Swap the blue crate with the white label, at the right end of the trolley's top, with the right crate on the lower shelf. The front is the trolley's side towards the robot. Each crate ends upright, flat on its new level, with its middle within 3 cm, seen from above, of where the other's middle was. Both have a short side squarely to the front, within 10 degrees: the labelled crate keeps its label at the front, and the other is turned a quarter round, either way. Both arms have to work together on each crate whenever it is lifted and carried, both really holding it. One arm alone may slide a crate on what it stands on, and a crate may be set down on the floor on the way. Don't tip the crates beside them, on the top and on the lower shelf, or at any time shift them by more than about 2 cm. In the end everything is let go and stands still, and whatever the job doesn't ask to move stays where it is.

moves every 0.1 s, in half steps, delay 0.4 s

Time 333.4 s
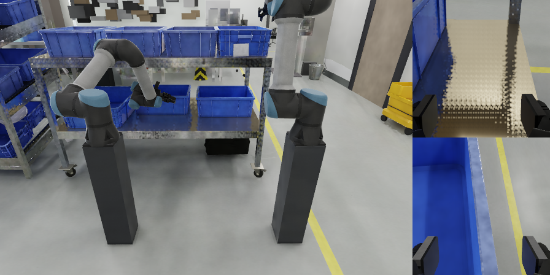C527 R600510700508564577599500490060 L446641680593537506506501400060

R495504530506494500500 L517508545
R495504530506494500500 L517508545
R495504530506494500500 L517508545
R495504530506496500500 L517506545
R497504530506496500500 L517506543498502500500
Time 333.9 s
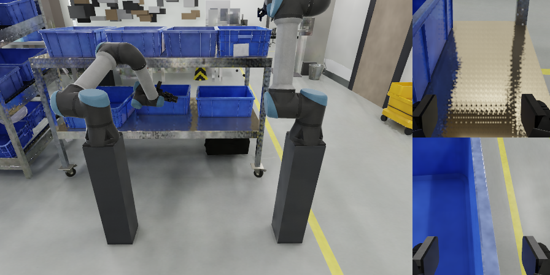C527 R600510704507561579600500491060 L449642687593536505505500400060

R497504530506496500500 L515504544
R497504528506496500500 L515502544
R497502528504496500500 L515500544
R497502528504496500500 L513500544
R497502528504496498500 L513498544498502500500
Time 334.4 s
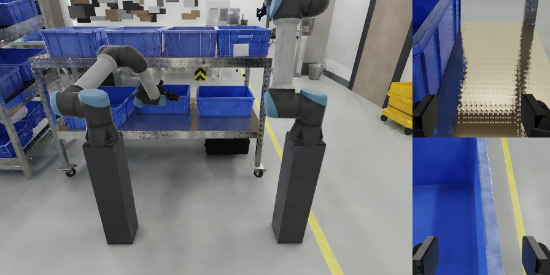C527 R598510708505558581600500494060 L451642695593536505505500400060

R497504528506496498500 L513498544
R497504528506496498500 L513498544498504502500
R497504528506496500500 L511498544
R497504522 L509500534
R499504520 L507498530
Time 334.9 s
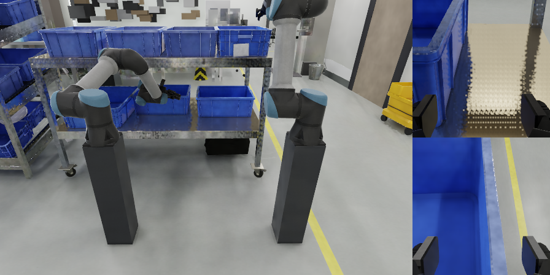C527 R598509712503556583600500496060 L453641701593536504504500400060

R499504518502498500500 L505498528
R499504518 L503496528
R500504516502498500500 L503496528
R500506516 L503496526
R500506514502498500500 L501496524
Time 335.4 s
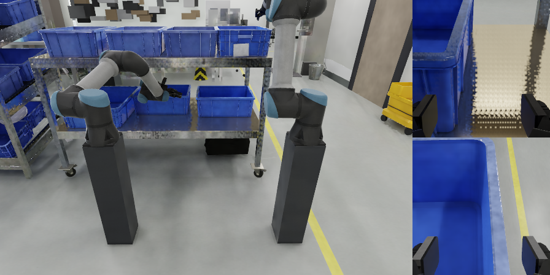C527 R597509715502554584600500498060 L455640707593537503503500400060

R500506514 L501496522
R502506512502498500500 L501498520
R502504512 L499498518500502500500
R502504512 L500500516
R502504510502498500500 L500500514
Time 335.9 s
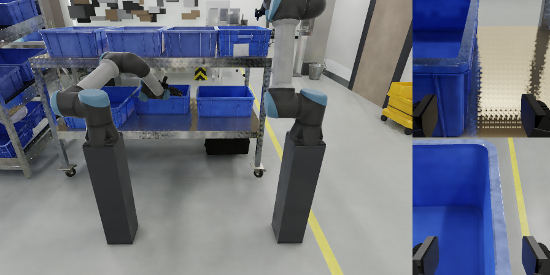C527 R597509717501553585600500499060 L456638711593537502503500400060

R502506510 L500502514
R502506508 L500502512
R502506508 L500502510
R502506508 L498502510
R502506508 L498504508
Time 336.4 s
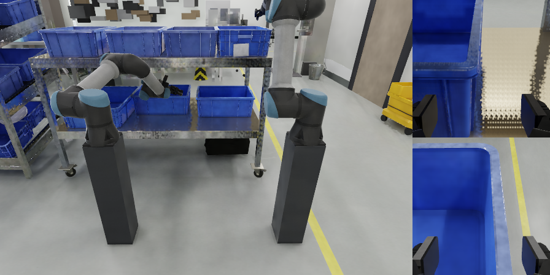C527 R597509719500552586600500500060 L456637714593537502502501400060

R502506506 L498504508
R502506506500498500500 L498504508
R502506506 L498504506
R502506506 L498504506
R502504506 L498504506
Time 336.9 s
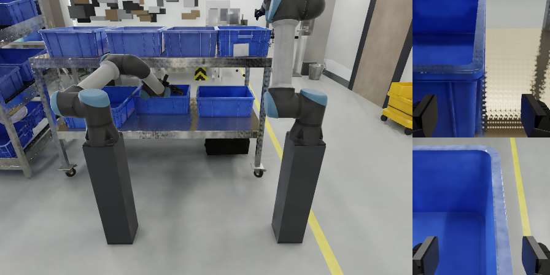C527 R596509720500551586600500500060 L456636716593537502502501400060

R502504506 L498504506498500502500
R500502504502500500500 L498504506
R500500504 L498504508
L498504508
L498504506
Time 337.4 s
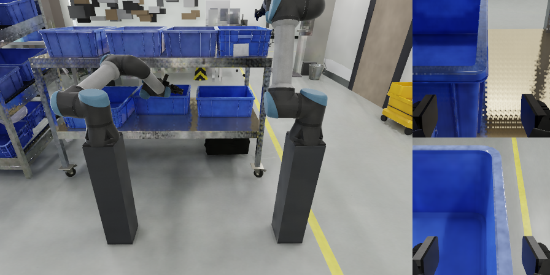C527 R597509720499551586600500501060 L456636717593537502502501400060

L498504504
L498506502
L498506500
L498508500
L498506500
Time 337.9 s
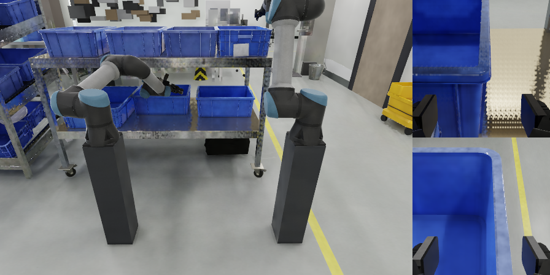C527 R597509721499550587600500501060 L457636718593537502502500400060

L498506500
L498504500
hold
hold
hold
hold
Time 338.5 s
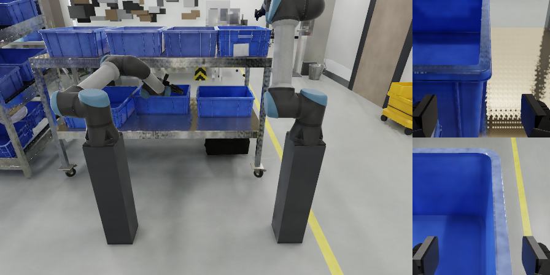C527 R597509721499550587600500501060 L456636718593537502502500400060

R500502502 L512500498
R502502502496500500500 L524500499500502502500
R504504504 L536500499
R506504506494500500500 L546502497
R508504508 L550502497500502504500
R510504508494500500500 L554504498
R510504510494500500500 L554502498
R510502510 L552502498500500504500
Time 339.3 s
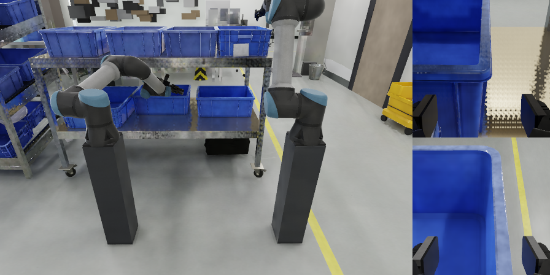C527 R597510721499551586600500501060 L458637718593538501502500400060

R510502510494500500500 L552502498
R512504510494500500500 L552504496500502504500
R512504510494500500500 L552504496
R512504510494500500500 L554504496500502504500
R512504510494500500500 L554504496500502504500
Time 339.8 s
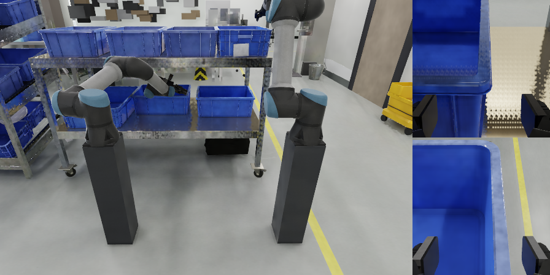C527 R597511722499554584600500501060 L466637718592540501501499400060

R512504510492500500500 L556504498500502506500
R512506510492500500500 L556504498
R512506510492500500500 L556504498
R512506510492502500500 L554506496500500504500
R512508512492502500500 L554506496500500506500
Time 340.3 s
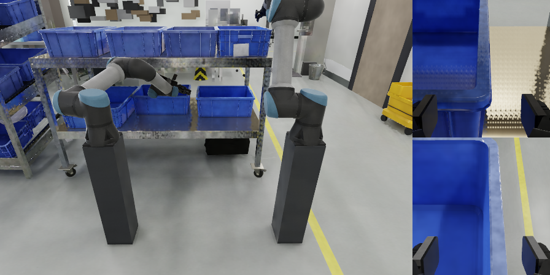C527 R598512723499557582600500501060 L472638718591541500501500400060

R512508512492502500500 L554506496
R512510512492500500500 L554506496502502506500
R512510512492500500500 L556508496
R512510512492500500500 L556508496500502506500
R512510512492500500500 L556508496
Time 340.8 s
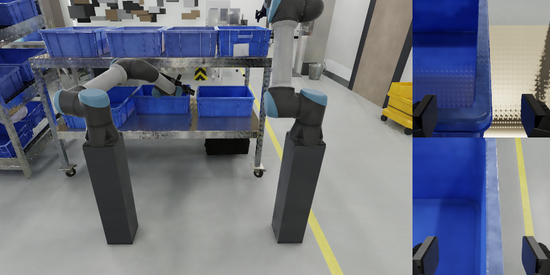C527 R599513724499560580600500501060 L479639718590544500500499400060

R512510512492500500500 L554508496500500506500
R512516514488500500500 L552512496500500508500
R510520516486500500500 L552516498500500508500
R509526518484500500500 L550518497500500510500
R507528518484502500500 L548520497500502510500
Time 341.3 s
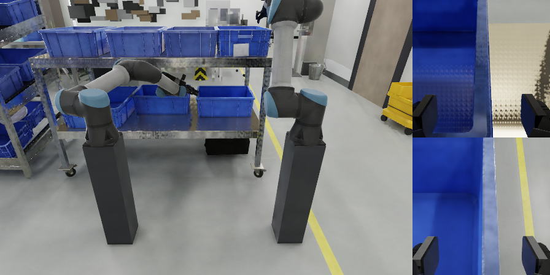C527 R600515726499564577600500501060 L488640718589546500500500400060

R507528518484502500500 L544520497500502510500
R508526516486502500500 L538518497500502508500
R506524514486500500500 L534520497500502508500
R504524514488500500500 L528520497500500508500
R502524514488500500500 L524520497500500508500
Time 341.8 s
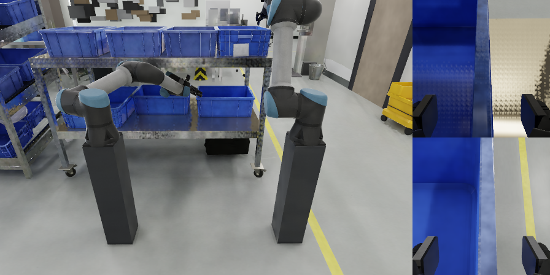C527 R601518728499569572600500501060 L494642718587550500500500400060

R502524512488500500500 L522520497500500508500
R502522512490500500500 L520520497500500506500
R502520510490500500500 L518518497500500506500
R502518510492500500500 L516516496
R500516508492500500500 L514514496502502506500
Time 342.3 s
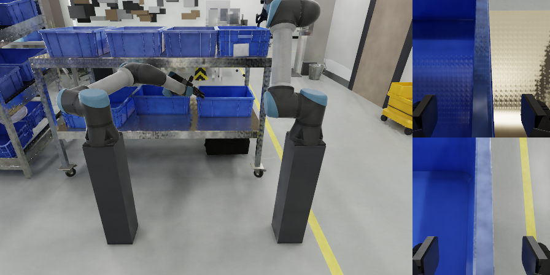C527 R602522730500575567600500500060 L498645718584554500500500400060

R500514508492500500500 L514514496
R500512508494500500500 L514512496
R500512508494500500500 L512510496
R500510508 L512510496500500504500
R500510506496500500500 L510508496
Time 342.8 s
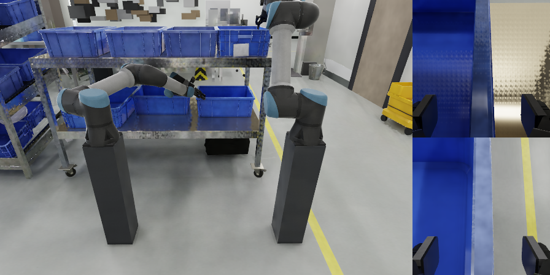C527 R602525731500578563600500500060 L500648717582557500500500400060

R500508506 L510508496
R500508506496500500500 L510508498
R500508506 L510508498
R500508506496500500500 L510506498500500502500
R500508506 L510506496
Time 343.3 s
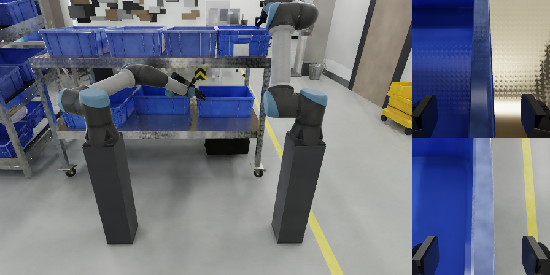C527 R602527731500579561600500500060 L501649717581558500500500400060

R500506506496500500500 L510506496
R500506506 L510506496500502504500
R502506506496498500500 L510508496
R502508506 L510508496
R502506504 L510506496
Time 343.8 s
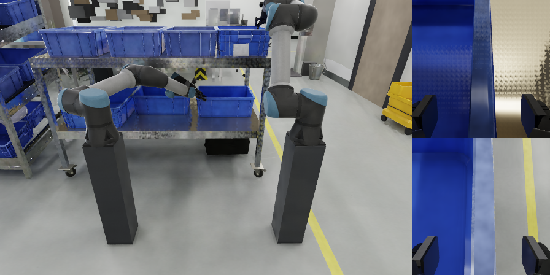C527 R602528732500581559600500500060 L501650717581559500500500400060

R502504504498500500460 L508504496500500502460
R502502504498500500460 L508502498500500500460
R502502504498500500460 L506500498500500500460
L506500498
R502500502500500500460 L506500498500500500460
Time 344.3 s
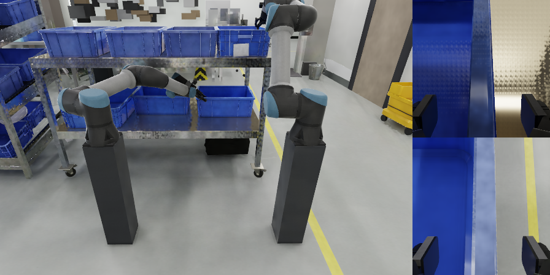C527 R601529732499582558600500501060 L502651717580560500500500400060

R502500502500500500464 L504500498500500500469
R502500500500500500478 L502500498500500500480
R502500500500500500480 L502500500500500500480
R500500500500500500487 L500500500500500500490
R500500500500500500490 L500500500500500500490
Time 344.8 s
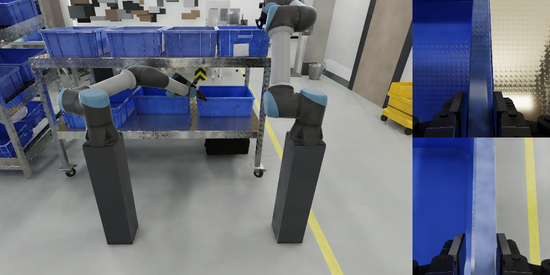C527 R601529733499582557600500501021 L502652717580560500500500400020

R500500500500500500490 L500500500500500500490
R500500500500500500490
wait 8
R500496500 L500490500
R500492500 L500482500
R500492498 L504482494
R502492498 L510482488500498500490
R502492496 L517482480500494500490
R504492496 L523484475500492500490
R504492496 L527484469500490500490
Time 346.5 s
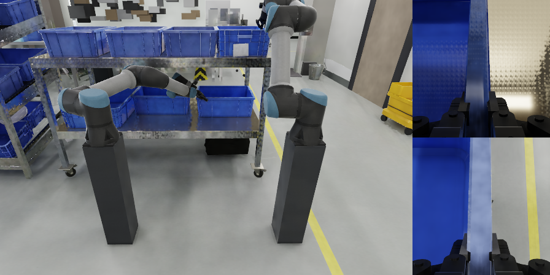C527 R602529733499582557600500501010 L503652717580560500500500400010

R504492494 L531484467502490500490
R504492494 L531484465502490498490
R506492492 L533484465502490498490
R506492492 L533484465502490498490
R506492490 L533484465502488498490
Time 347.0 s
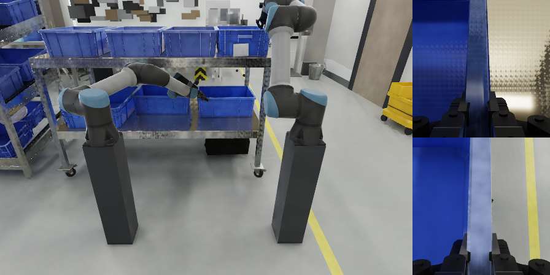C527 R602529733499582557600500501010 L505651714579561502503499400010

R506492490 L533484465502488498490
R506492490 L533482465502488498490
R506492490 L533482465500488500490
R506492490 L533482465500490500490
R506492490 L533484465500490500490
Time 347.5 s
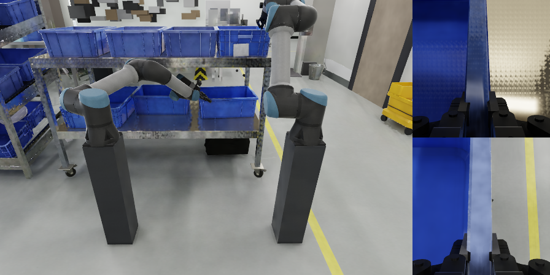C527 R602529732499582557600500501010 L510652708579561507509499400010

R506492490 L533484465502490498490
R506492490 L533484465502488498490
R506492490 L533484463502488498490
R506492490 L533484463502488498490
R506492490 L533484463502488498490
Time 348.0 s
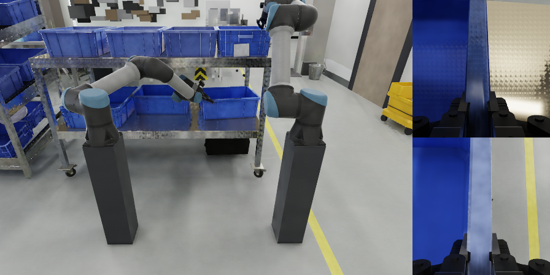C527 R603529731499582557600500501010 L515651702579561511514499401010

R506492490 L533484465502488498490
R506492488 L533484465502488498490
R506492488 L533482465502488500490
R506492488 L533482465502488500490
R506492488 L533484465500488500490
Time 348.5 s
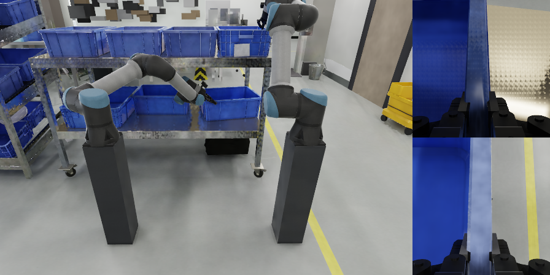C527 R603529731499582557600500501010 L520652697578561515520499402010

R506492488 L533484465500488498490
R506492488 L533484465500488498490
R506492488 L533484463502488498490
R506492488 L533484463502488498490
R506492488 L533484463502488498490
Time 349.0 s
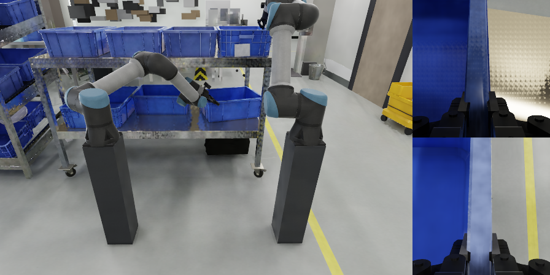C527 R604529730499582557600500501010 L525651691576561521527500404010

R506492488 L533484463502488498490
R506492488 L533484465502488498490
R504492488 L533484465502488498490
R504492488 L531484465502488498490
R504492488 L531484463500486498490
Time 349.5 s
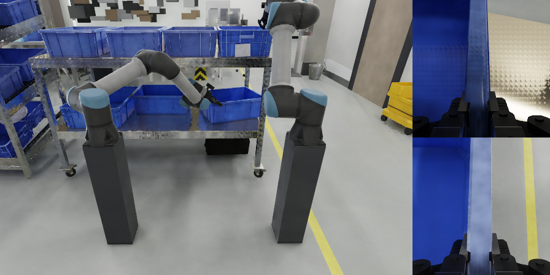C527 R605529729499582557600500501010 L530651685575561526533500405010

R504492488 L531484463500486498490
R504492488 L531484463500486498490
R504492488 L533484463500486500490
R504492488 L533484463502486500490
R504492488 L531484463502486500490
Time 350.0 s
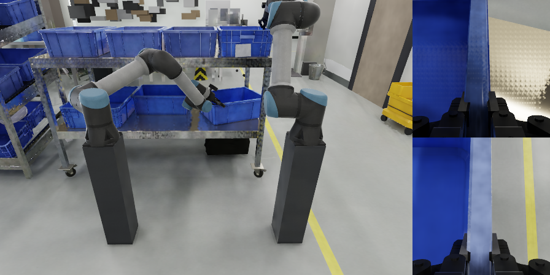C527 R605529727499582557600500501010 L534651680573561531539500408010

R504492488 L531486463502486498490
R504492488 L529486463502486498490
R504492488 L529486463502486498490
R504492486 L527486461500486498490
R504492486 L527484461500484498490
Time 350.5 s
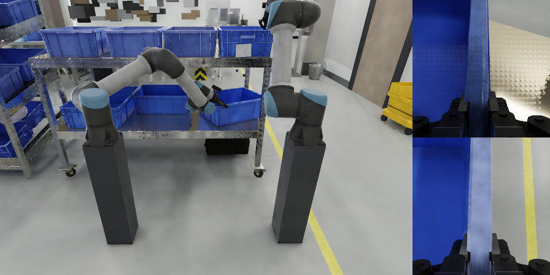C527 R605529726499582557600500501010 L539651674571561536545500411010

R504492486 L527484461500484498490
R504492488 L527484461502484498490
R504492488 L527484461502484498490
R502492488 L527486461502484498490
R502492488 L525486461502484498490
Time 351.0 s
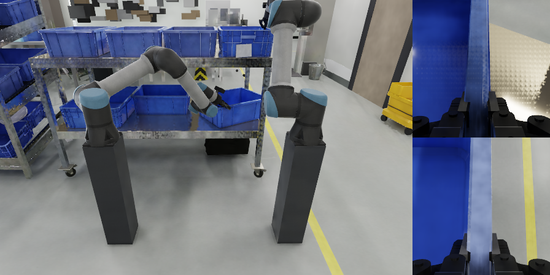C527 R606529725499582557600500501010 L543651668568561541552500414010

R502492486 L525486461500484498490
R502492486 L523484459500484498490
R502492486 L523484459500482498490
R502492486 L523484459502482498490
R502492486 L523484459502482498490
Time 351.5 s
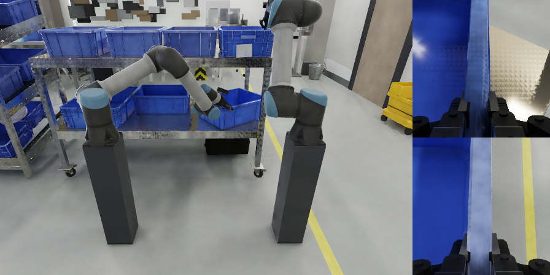C527 R606529724499582557600500501010 L546651662565561546558500418010

R502492488 L523486459502482498490
R502492488 L521486459502482498490
R500492488 L521484459500482498490
R500492486 L519484457500482498490
R500492486 L519484457500480498490
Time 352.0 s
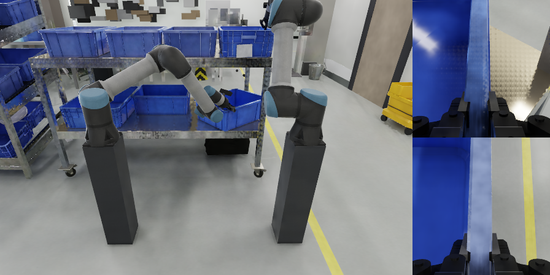C527 R607529723499582557600500501010 L550651655560561552565500424010

R500492486 L517486456500480498490
R500492486 L517486456502480500490
R500492486 L517486456502480500490
R500492488 L513486464502484500490
R500492488 L515486464500482498490
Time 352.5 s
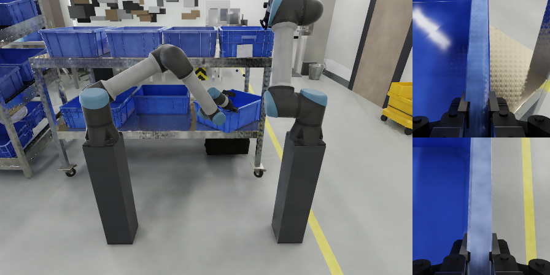C527 R607529722499582557600500501010 L553651648555561557572500431010

R500492486 L515488464500480498490
R500492486 L517486462500478498490
R500492486 L519486461500476498490
R500492484 L519486459502476498490
R500492486 L519486461502478498490
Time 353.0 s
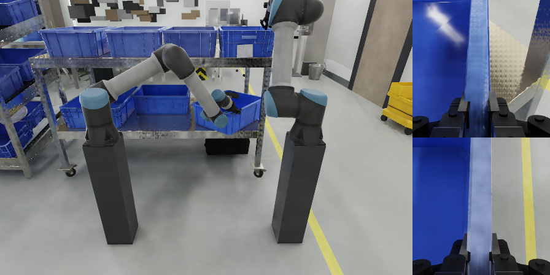C527 R607529721499582557600500501010 L555651643550561562578500437010

R500492484 L523486463502476498490
R500492484 L525484465502472498490
R501492482 L529484465500470498490
R501492482 L531484465500468498490
R500492484 L527484469500472498490
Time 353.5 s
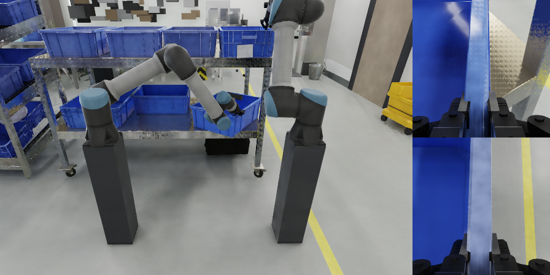C527 R607529719499582557600500501010 L557651637542561567585500447010

R501492482 L531484473502470498490
R499492480 L533484475502466498490
R499492478 L537486475502462498490
R499492482 L531488481502468500490
R501492478 L531490483502460500490
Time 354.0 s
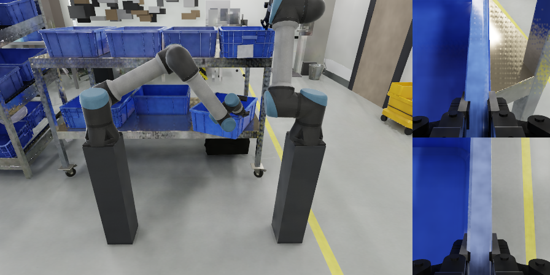C527 R607529717499582557600500501010 L561651631532561573591500460010

R501492474 L530490485502452500490
R501492472 L512492490502454500490
R501492472 L492492492502458500490
R499492474 L474492495502466498490
R499492476 L462492497502472498490
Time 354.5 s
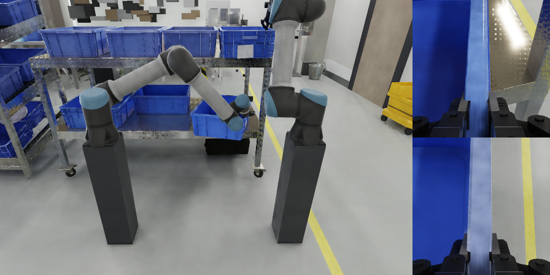C527 R607529715499582557600500501010 L566650627517561578598500479010

R499492476 L458488497502474498490
R499492480 L454486497502482498490
R501492482 L452486497500486500490
R500492484 L450488497500492500490
R500492486 L450488499
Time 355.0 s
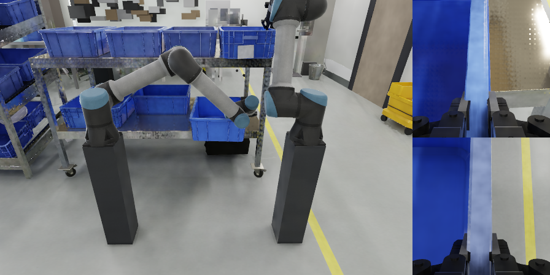C527 R607529712499582557600500501010 L564651626501560580600500498010

R500492486 L450488499
R500492486 L450488499500496498490
R500492486 L450488501
R500492486 L448488500
R500492488 L448488500
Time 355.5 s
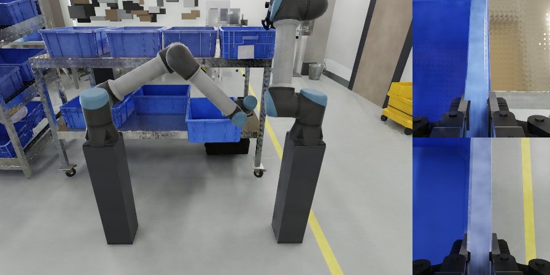C527 R607529710499582557600500501010 L557651625497561580600501504010

R498492488 L448488500
R498492490 L448488502
R498492490 L448488502502500500490
R500492490 L448488502
R500492488 L448488502
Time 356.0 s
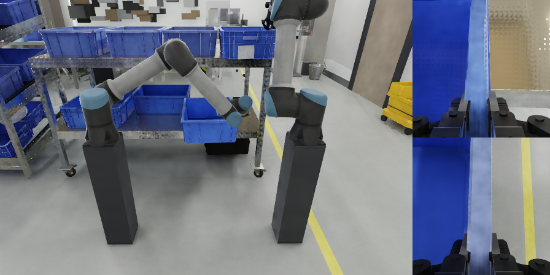C527 R607529709499582557600500501010 L550651624496561579600500505010

R500492488 L446488502
R500492488 L446488502500502498490
R498492488 L446488502
R498492490 L448488502
R498492490 L448490502
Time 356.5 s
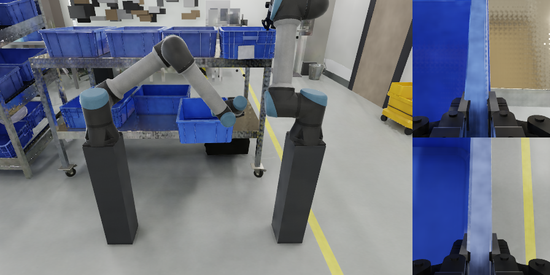C527 R607529708499582557600500501010 L543651623496560580600501505010

R500492490 L448490502500502500490
R500492488 L448490502
R500492488 L446490502
R500492488 L446490502
R498492488 L446490502502502500490
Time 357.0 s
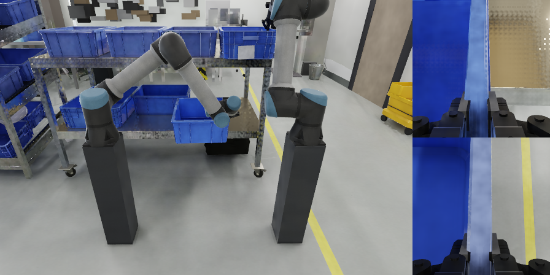C527 R607529707499582557600500501010 L535651623497561580600500503010

R498492488 L448490502
R498492488 L448490502
R500492488 L448490504
R500492488 L446488504
R500492488 L446488504500502498490
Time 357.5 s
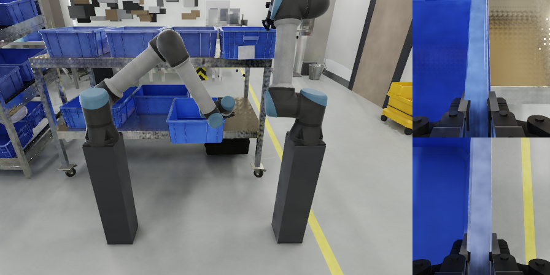C527 R607529706499582557600500501010 L528651622498561579600501502010

R500492488 L446488504
R500492488 L446490504
R498492488 L448490504
R498492488 L448490504
R498492488 L448490504
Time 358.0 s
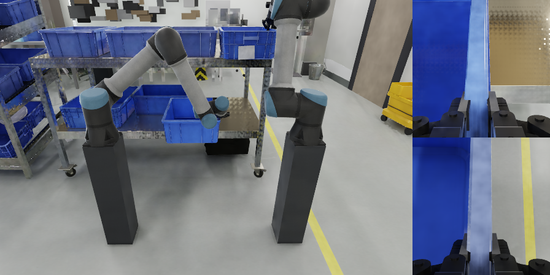C527 R607529705499582557600500501010 L521651622498560580600501502010

R500492488 L446492506
R500492486 L446492506
R500492486 L446492506502502500490
R500492486 L446492506
R498492486 L446492506
